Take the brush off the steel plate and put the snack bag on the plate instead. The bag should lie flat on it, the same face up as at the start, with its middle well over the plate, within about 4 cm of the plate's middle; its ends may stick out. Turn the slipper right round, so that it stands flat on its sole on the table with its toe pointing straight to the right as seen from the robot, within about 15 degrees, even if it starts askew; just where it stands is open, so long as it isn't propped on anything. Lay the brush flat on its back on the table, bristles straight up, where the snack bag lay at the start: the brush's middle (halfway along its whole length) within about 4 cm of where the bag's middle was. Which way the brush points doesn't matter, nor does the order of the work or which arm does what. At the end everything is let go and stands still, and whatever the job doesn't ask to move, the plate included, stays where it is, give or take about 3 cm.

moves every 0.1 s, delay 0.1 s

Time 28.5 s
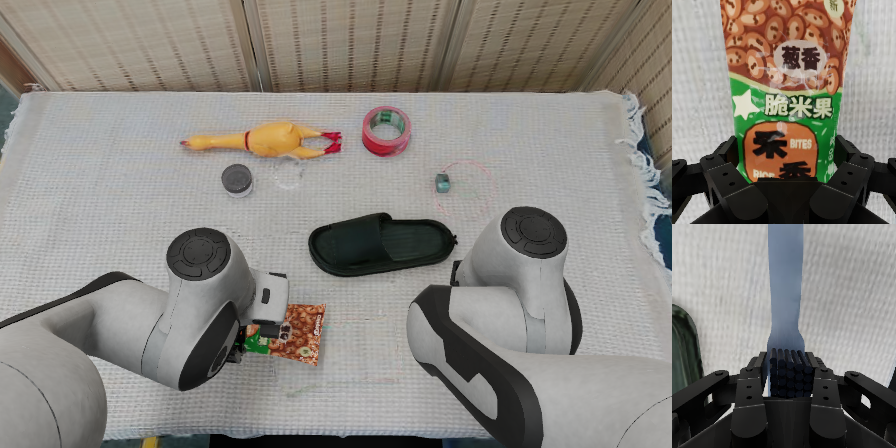C565 R548697302500600498516498401033e551559214 L456703297498600498493498400079e433559219

R469510495 L459485489
R465511495502502498490 L455485489502499498490
R471510496 L463485489
R470511496 L462485489502499497490
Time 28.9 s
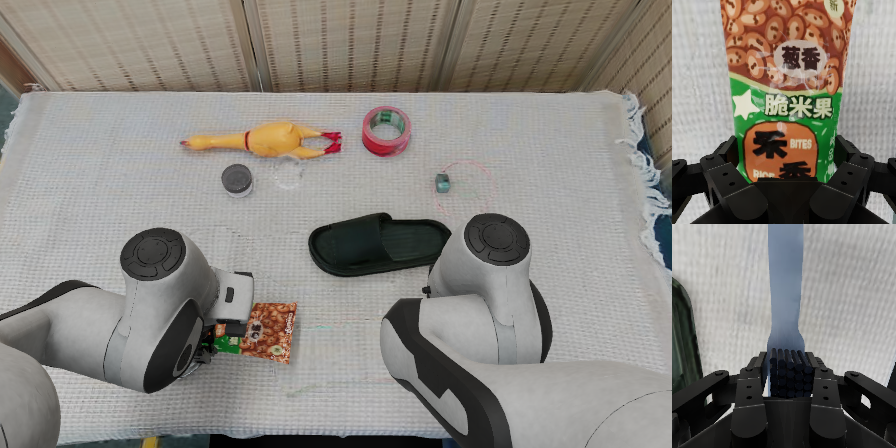C565 R539698300500600498515498401033e549559214 L444703296498600498497498400079e429559217

R469512497 L461486489502499498490
R466512496 L457486489502499498490
R472511497 L466487489
R467512497 L467490489501500497490
